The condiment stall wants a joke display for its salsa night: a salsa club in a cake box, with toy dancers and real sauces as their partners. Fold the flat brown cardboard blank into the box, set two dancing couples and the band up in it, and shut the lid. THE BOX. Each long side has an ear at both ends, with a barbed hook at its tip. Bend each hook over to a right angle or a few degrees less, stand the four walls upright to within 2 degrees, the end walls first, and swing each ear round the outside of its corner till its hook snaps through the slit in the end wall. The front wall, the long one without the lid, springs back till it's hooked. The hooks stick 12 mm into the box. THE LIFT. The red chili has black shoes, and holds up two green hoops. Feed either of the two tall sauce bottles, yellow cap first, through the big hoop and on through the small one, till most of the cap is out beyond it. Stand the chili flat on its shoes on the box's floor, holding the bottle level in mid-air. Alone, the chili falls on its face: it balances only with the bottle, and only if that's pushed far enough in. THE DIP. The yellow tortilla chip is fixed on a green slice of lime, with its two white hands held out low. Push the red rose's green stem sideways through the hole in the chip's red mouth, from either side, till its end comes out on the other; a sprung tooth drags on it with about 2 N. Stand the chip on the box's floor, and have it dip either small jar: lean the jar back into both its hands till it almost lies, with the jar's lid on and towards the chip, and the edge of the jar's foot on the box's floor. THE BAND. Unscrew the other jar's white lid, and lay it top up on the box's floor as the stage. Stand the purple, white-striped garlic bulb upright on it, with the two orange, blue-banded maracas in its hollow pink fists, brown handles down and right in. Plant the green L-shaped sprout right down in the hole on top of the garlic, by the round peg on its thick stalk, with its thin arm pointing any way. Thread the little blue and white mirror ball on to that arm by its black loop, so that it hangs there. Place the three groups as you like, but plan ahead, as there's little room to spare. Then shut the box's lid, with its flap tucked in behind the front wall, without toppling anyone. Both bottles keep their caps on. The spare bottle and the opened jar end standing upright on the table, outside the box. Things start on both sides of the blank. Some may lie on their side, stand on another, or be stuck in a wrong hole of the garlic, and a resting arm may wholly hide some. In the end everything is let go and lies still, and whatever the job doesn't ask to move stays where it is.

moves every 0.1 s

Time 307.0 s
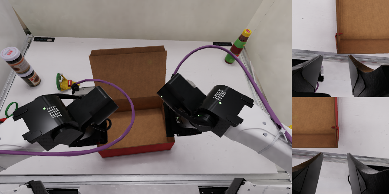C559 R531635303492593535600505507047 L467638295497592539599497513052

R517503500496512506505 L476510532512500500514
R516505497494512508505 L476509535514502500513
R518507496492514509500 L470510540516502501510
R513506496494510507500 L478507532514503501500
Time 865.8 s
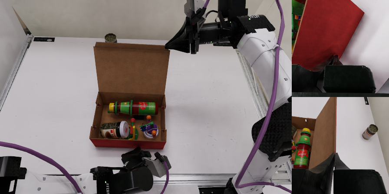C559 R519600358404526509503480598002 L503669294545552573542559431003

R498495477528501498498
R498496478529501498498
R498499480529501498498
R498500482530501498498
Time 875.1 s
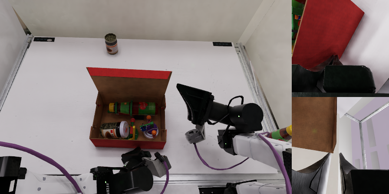C559 R527610324404486524499416445017 L503669294545552573542559431003

R505499508498504501500
R504499506498503501500
R503499506499503501500
R503499505
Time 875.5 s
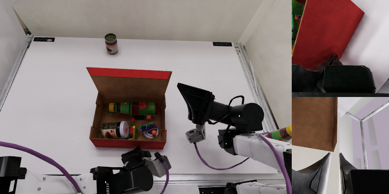C559 R528610324404486525498416446017 L503669294545552573542559431003

R502499505
R502499505
R502499505
R502499505
R504502508494502501500
R506505509488501502500
R507509511481501502495
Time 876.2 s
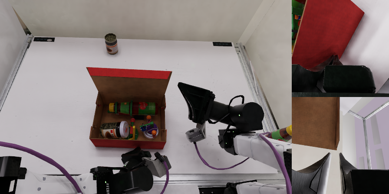C559 R529611326405486528498413451016 L503669294545552573542559431003

R508511512476500503495
R507511512473499503500
R506512513472498503500
R503511514471497503500
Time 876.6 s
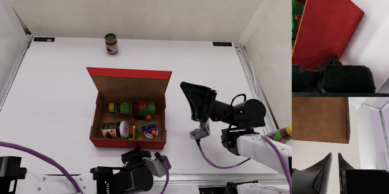C559 R531615329406491532500403474012 L503669294545552573542559431003

R501508513471496503500
R499506513471496503500
R498505512471496503500
R496505512470495503500
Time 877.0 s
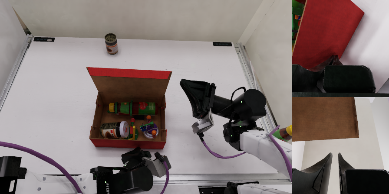C559 R532617333406497533503400500012 L503669294545552573542559431003

R495505512470495503500
R493504512469495503494
R492503511469495504494
R491502510469494504500
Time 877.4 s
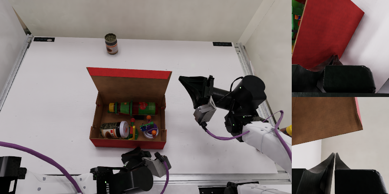C559 R531617337406503533506404526003 L503669294545552573542559431003

R489503510468494504500
R488504510468494503496
R487504509467494503500
R485503507467493504500
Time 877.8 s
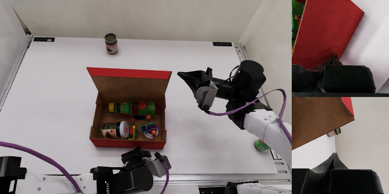C559 R530616342405509531509415551000 L503669294545552573542559431003

R484502505467493504500
R483501503467493504500
R483499502468492504500
R483496500468492504500
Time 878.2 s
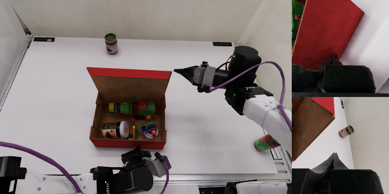C559 R527615346405515527510433573000 L503669294545552573542559431003

R484496498468492505500
R484495495467492505500
R484494493468492505500
R484493491468491505500
